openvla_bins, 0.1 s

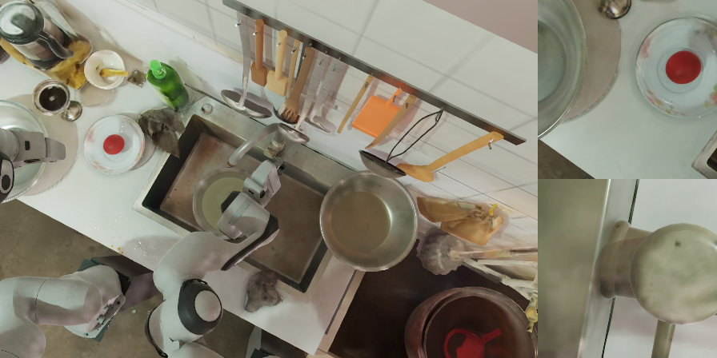R 41 -46 1430, 62 -75 20, -12 -35 -93, 34. L -599 -46 1123, 0 15 99, 99 -14 2, 77. Camera 1629, 0 -15 -99

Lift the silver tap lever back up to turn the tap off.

126 126 121 121 136 126 112 128 128 128 128 128 128 254
